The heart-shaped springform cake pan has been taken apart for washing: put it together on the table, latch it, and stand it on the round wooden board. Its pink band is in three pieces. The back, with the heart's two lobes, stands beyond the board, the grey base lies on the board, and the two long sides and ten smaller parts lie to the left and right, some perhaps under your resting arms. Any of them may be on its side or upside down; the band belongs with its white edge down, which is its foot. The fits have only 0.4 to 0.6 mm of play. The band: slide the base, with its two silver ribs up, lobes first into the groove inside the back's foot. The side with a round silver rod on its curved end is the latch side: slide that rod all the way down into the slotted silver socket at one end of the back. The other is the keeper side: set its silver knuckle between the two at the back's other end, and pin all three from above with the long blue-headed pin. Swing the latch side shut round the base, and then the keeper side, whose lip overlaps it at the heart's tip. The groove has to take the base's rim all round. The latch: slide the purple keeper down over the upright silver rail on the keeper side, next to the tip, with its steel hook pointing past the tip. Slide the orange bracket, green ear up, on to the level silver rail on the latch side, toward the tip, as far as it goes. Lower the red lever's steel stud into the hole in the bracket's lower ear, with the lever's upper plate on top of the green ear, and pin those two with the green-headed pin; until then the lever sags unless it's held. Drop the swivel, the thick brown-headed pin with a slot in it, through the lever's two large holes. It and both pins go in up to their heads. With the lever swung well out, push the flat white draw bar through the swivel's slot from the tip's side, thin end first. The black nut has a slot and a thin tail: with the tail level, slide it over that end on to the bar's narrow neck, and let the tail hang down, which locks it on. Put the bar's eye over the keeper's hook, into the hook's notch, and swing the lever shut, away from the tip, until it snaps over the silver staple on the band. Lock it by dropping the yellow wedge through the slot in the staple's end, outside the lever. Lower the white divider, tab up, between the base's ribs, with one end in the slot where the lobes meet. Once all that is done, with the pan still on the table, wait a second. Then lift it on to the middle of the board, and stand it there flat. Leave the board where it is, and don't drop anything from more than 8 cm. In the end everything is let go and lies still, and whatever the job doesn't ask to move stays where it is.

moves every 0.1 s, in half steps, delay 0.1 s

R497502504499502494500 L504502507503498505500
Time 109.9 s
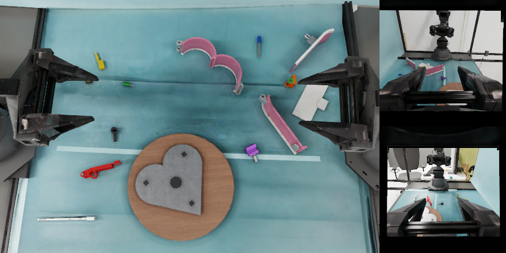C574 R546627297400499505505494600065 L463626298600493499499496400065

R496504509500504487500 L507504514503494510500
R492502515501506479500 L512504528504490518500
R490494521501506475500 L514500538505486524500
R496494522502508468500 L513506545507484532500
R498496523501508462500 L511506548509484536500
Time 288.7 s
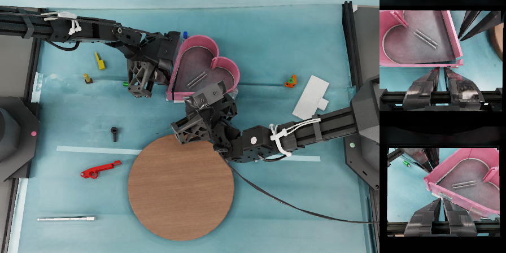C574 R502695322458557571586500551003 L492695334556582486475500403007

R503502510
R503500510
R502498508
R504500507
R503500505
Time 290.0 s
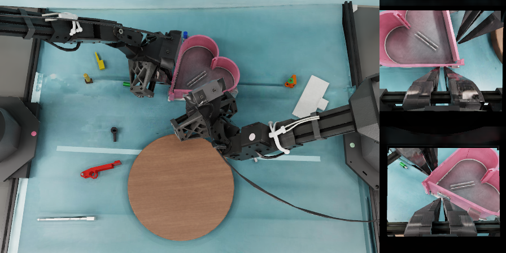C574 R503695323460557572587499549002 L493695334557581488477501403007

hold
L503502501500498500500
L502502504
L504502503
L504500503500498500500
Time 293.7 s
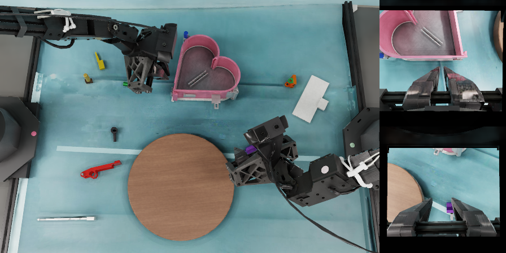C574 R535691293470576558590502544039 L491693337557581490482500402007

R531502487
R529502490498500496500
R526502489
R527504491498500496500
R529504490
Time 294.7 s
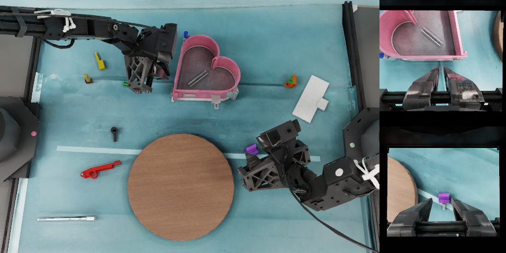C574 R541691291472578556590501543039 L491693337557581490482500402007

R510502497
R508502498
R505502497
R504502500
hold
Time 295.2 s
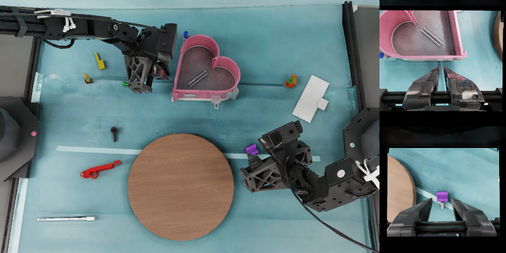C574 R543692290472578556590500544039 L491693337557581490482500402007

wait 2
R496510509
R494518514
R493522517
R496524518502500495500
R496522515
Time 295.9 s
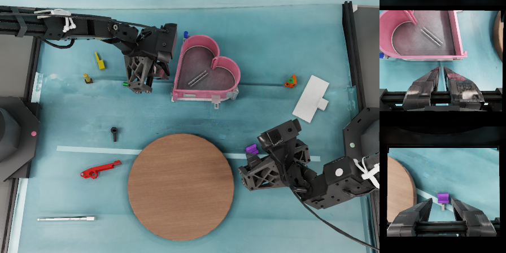C574 R542693292471578556590502544039 L491693337557581490482500402007

R497518513
R498516510
R498518510
R497518513
R497518513
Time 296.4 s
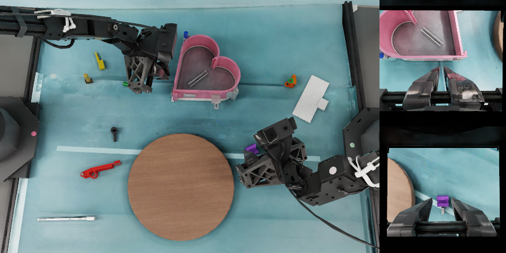C574 R541695293472578556590501544039 L491693337557581490482500402007

R497518513
R499518512
R501516511
R502514508
R501512506
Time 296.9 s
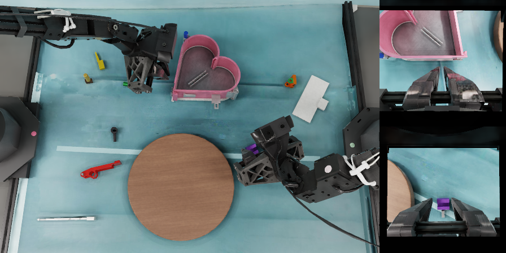C574 R540697294472578556590501544039 L491693337557581490482500402007

R503510505
R504510507
R503510505
R502508504
R501504502
hold
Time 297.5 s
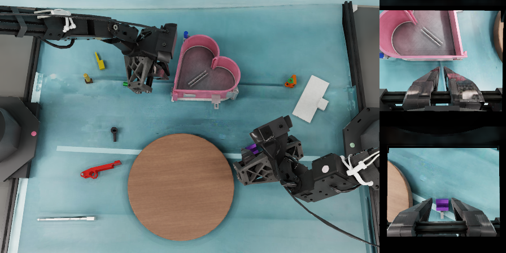C574 R540698295473578556590500544039 L491693337557581490482500402007

hold
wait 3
R500500500500500500461
R500500500500500500461
R500500500500500500476
R500500500500500500476
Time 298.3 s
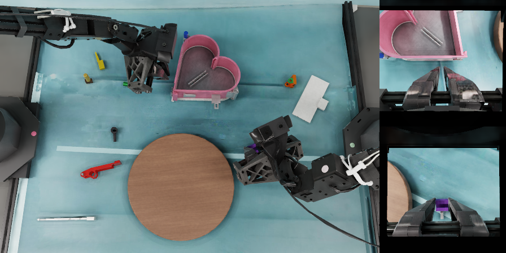C574 R540698295473578556590500544025 L491693337557581490482500402007

R500500500500500500476
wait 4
R499482498 L497500508507496501500
R499466498 L496498518513494503500
R497450499 L494498528519492502500
R494440496 L491498531523490502500
R483448497498502514490 L489494541531488500508
R474460502496502522490 L494488546539488498508
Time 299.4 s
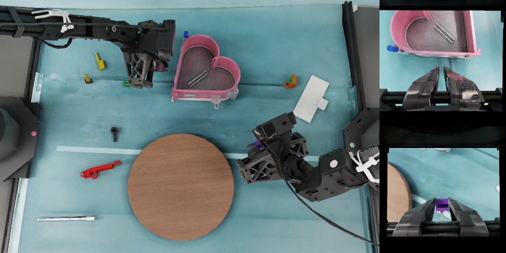C574 R541691295474578557590498544025 L489693345556582507490515402010

R463460503496502533490 L501478547541490493505
R460460509497502539490 L504472545541492488500
R459458512497500544490 L511464535540494482500
R459458512497500544490 L514456529538496479500
R459458512499500543490 L523450515536502473500
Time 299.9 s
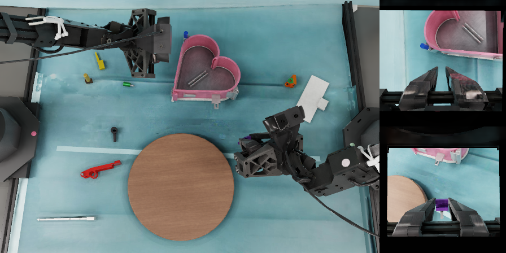C574 R534685297456570557589522541025 L490687355561572533500542409014

R460456513500500545490 L529446504535508471500
R458456514500500545490 L534444487534516470500
R457456513500500545490 L538444472529520468500
R460456513501500542490 L537446457522524464500
R461458515501500542490 L534446447518526464500
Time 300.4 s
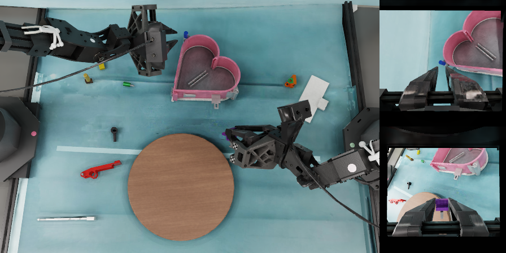C574 R525677300437552557577552538025 L496676355577547543507560421014

R461464515503500541490 L531452433512530465500
R461464515503502541490 L529456423507534465500
R462464514503502541490 L524464414502536468500
R460462513504502543490 L519470408497538472500
R462462513503500541490 L512478403495540476500
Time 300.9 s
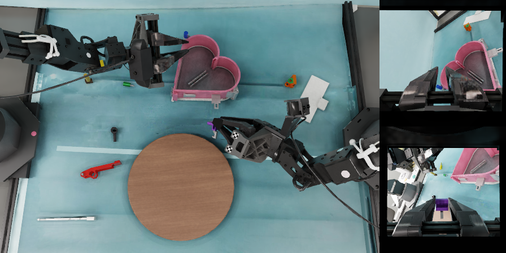C574 R516669303424527559554576535025 L503665340595521524506563423014

R462462508502500539490 L506486401492540479500
R473470504502500526490 L503494429493528486500
R479476502503500519490 L497500428490528489500
R479476504502500517490 L492504421486532489500
R484480504500502513490 L494504434489526492500
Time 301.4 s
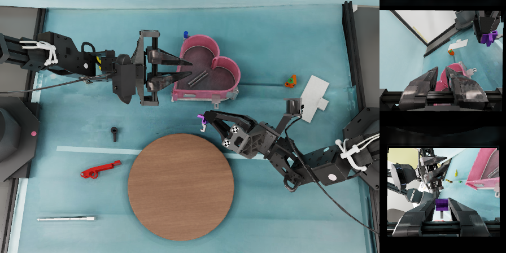C574 R511664305420512559539585535025 L504662325600509501495559419014

R489484501502502508490 L491506437488526495500
R493488499 L487508437487526496500
R495490498 L487508437487524496500
R495488498 L489508452490518498500
R495488498 L488510459491516500500
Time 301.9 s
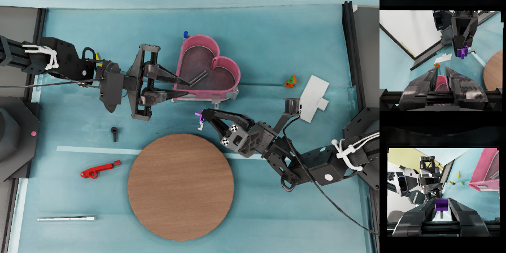C574 R510664305420510559538586536025 L502661315599504486486554417014

R495492498 L488510463491514500500
R497494499 L489512465491512500500
R497496499 L491510469492512502500
L489512470492512502500
L491512473492510502500
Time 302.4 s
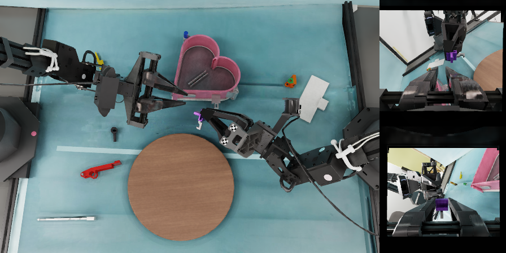C574 R509662305420509560536586535025 L501661310597502478480551417014

L491512473492510502500
L490512471492510502500
L491512478492508502500
L493510481495506503500
L494508487496504502500
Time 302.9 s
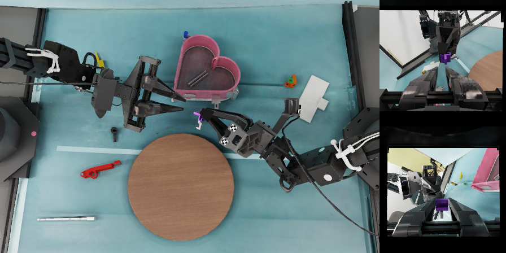C574 R509662305420509560536586536025 L500662307596500473476549416014

L494508487
L495508489
L495508489
L497508490
L498506492
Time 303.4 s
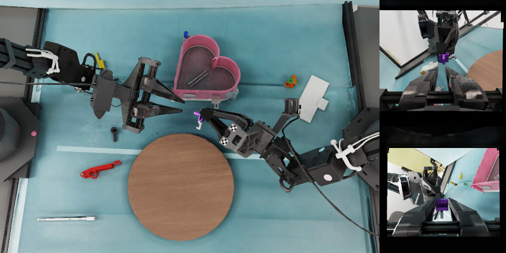C574 R509662305420509560536586536025 L499663306596501472475548416014

L498504496
hold
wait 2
L514500497
L524498495
L526498494
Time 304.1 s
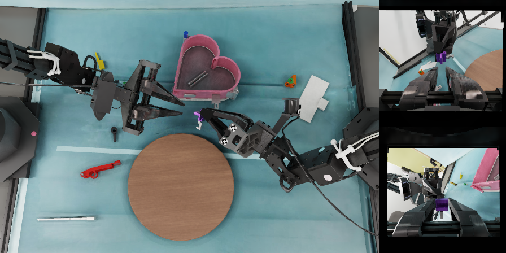C574 R509662305420509560536586536025 L500664305596502472474547416014

L525496496
L524494499
L521494498
L521492498
L521492496
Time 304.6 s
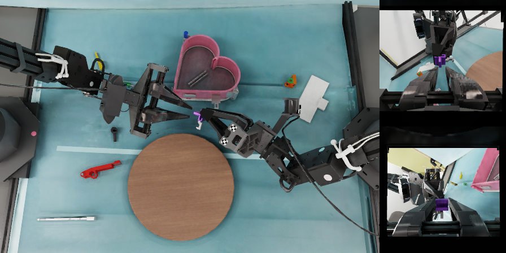C574 R509662305420509560536586536025 L504664304596502472474547416014

L521492498
L523492497
L517492498
L512490501
L508492503
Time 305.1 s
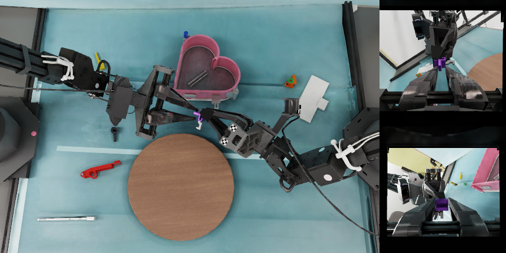C574 R509662305420509560536586536025 L506664303596502471474547416014

L508490503
L508490503
L507492501
L505494502
L504496498
hold
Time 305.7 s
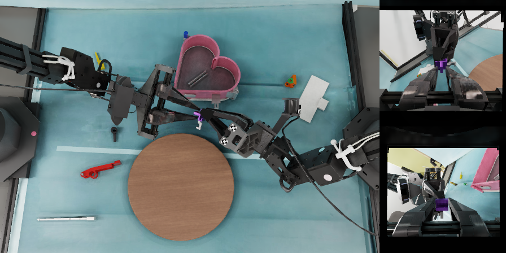C574 R509662305420509560536586536025 L507663303596501472474547416014

hold
hold
L501498502499500498493
L498500501499500498493
hold
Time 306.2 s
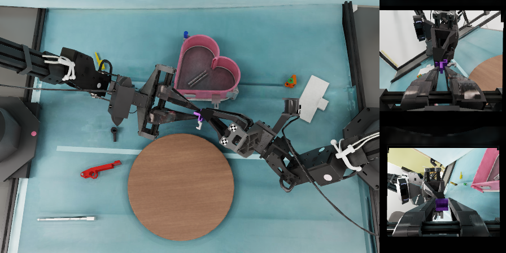C574 R509662305420509560536586536025 L507663303596501472475547416008

hold
hold
hold
L499500503500500500494
L499500503500500500494
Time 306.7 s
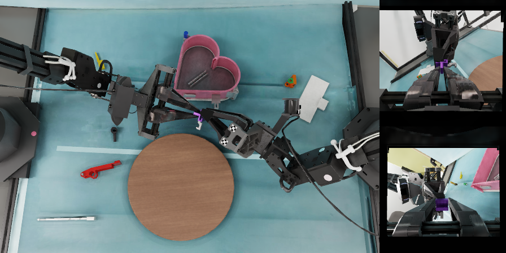C574 R509662305420509560536586536025 L507663303596500472475547415005

hold
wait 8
R500500500500500500514
R501502502500500500509
R502500499500500500507
hold
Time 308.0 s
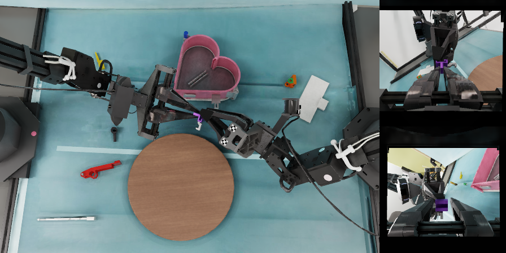C574 R509662305420509560536586536034 L507663303596500471474547416005

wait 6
R516498487
R533498477
R544496467
R547492465
R531494478496494500500 L491508509496498504496
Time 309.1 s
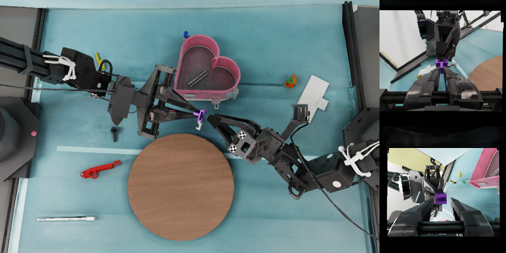C574 R514662301420509560536586536034 L507663303596500471474547416005

R513500494491492500500 L482518522489496510496
R499508503486486498500 L467530541482492518496
R493512508482482496500 L457536553477490521496
R496508509487486496500 L465524538483492515496
R495512507483484493531 L463524538483492515496
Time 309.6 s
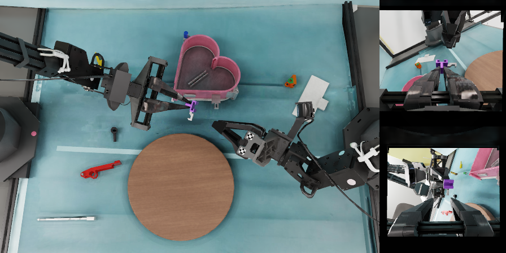C574 R515663299415514551534589531034 L502668311597507476475534409005

R492514506479482493531 L460530540480492519496
R494514505480484492519 L462526537481492516496
R493514508481484489500 L459528543482492518496
R492516506478480487500 L456532542479492520496
R494514505481484489500 L463528538482492518496
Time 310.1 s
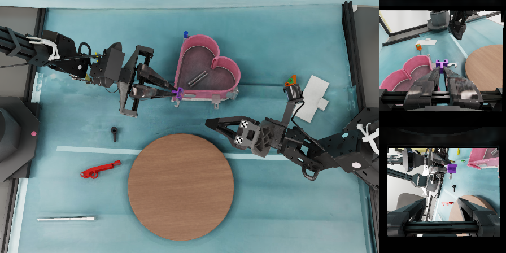C574 R512666299410527534535591521065 L494675321597518481478514403005

R493518508482484482500 L468526534485494514496
R488522504479480477500 L468526530485494514496
R482522509479480472500 L471522523486496512496
R476518514483480470500 L477520516489496510496
R477516512487482466500 L491520504495500507496
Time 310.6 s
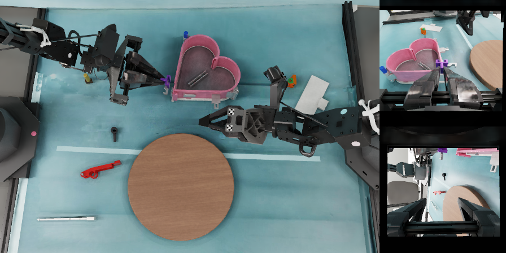C574 R510672301413547515549586512065 L488679329596524484483502402005

R477516512495484462500 L501520497
R478520513503486461500 L506522495
R478526513508488458500 L513520494
R480526514513494460500 L511512495
R481524516518496460500 L509504491
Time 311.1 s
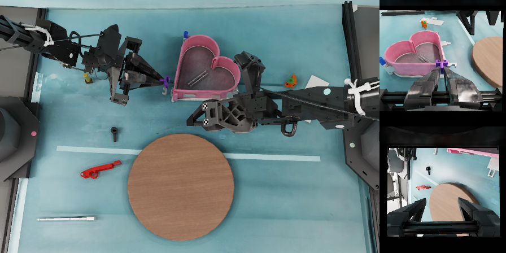C574 R507677302428569507569570517065 L488683329595527484484499401005

R481522516528496462500 L505500493
R480518510530498465500 L505498493
R479516508531500469500 L505498493
R480514510533502472500 L504498494
R483514511537504475500 L503498496
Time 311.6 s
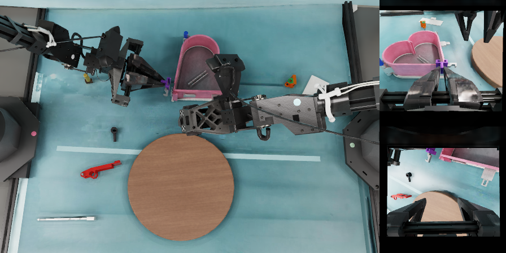C574 R503683305452585523587541528065 L489684329595526483483500401005

R483510511538506477500
R482508509539508480500
R482508509541508484500
R482506509543508487500
R485504510544508489500
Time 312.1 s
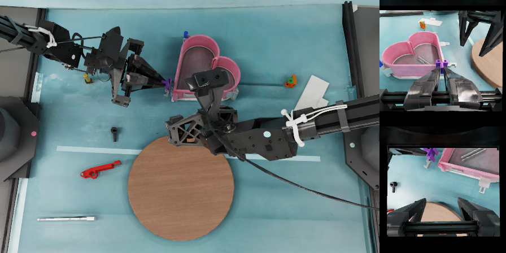C574 R501687307466582547593520532065 L489684329595526483483500402005

R484502508543508492500
R485500510542510495500
R487496506529508499500
R487494506530506503500
R486494507535508503500
